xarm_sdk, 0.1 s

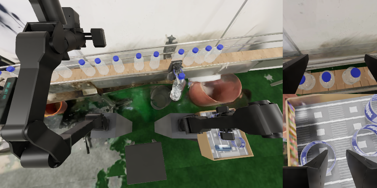R 16 -504 -67, -3 -50 -86, -100 5 1, 27. L 350 238 290, 78 3 -63, 2 -100 -2, 86. Camera -17 1 635, 31 2 -95, 1 -100 -2
right.set_servo_cartesian([15.8, -504.2, -66.9, 179.5, -30.2, -92.6])
right.set_gripper_position(265)
left.set_servo_cartesian([349.9, 237.9, 289.8, -178.1, -51.0, -0.5])
left.set_gripper_position(850)

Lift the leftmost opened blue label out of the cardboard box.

right.set_servo_cartesian([15.8, -503.3, -71.8, 180.1, -30.1, -93.3])
right.set_gripper_position(259)
left.set_servo_cartesian([349.9, 237.9, 289.9, -178.1, -51.1, -0.5])
